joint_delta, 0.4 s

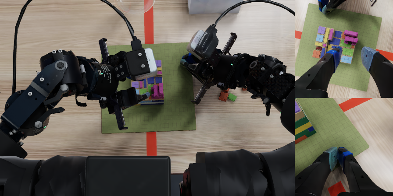R joints 29 27 -68 40 24 27 18, 318 -76 13, 41 67 -61, 85 -53 0, 0. L joints -13 -30 41 94 -24 -40 43, 235 9 97, 14 -61 -78, -98 -21 -1, 29. Camera -15 -2 849, 29 1 -96, -3 -100 -1

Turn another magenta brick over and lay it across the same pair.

R497491495473490498529500 L487554529438542517480501
